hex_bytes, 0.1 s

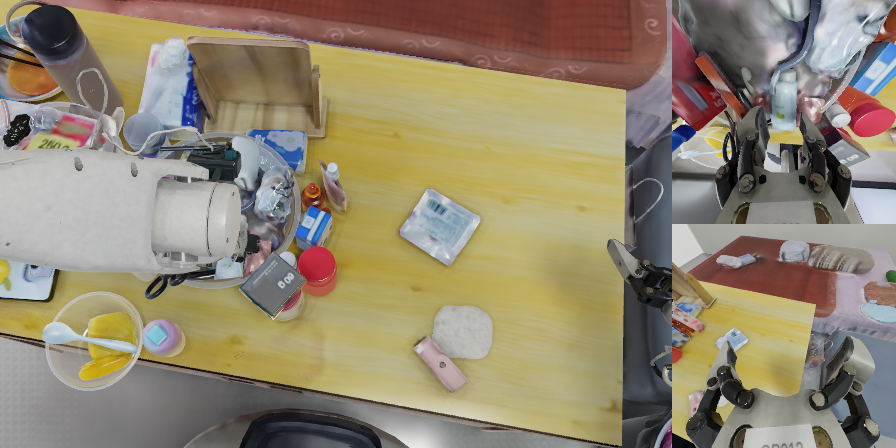R 388 653 220, -10 29 95, 99 -1 10, 126. L -152 798 245, 1 98 17, 100 0 -5, 44. Camera 890, 0 94 33, 100 0 0

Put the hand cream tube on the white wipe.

80080080080080080000080880181D800800800A87
